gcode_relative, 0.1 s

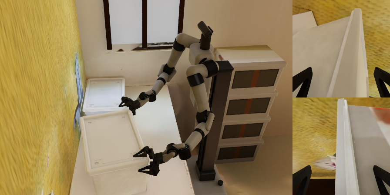R 518 126 280, 85 53 -2, -2 -2 -100, 89. L 444 557 270, 96 -5 -26, 24 -23 94, 89. Camera 504 1585 1381, -8 -82 -56, -100 10 0

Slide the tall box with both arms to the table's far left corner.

T1 G91 G1 X9.0 Y9.5 Z0.2 A-0.1 B0.1 C0.1 S90.0
T2 G91 G1 X8.5 Y9.0 Z-0.3 A0.6 B-0.1 C0.7 S90.0
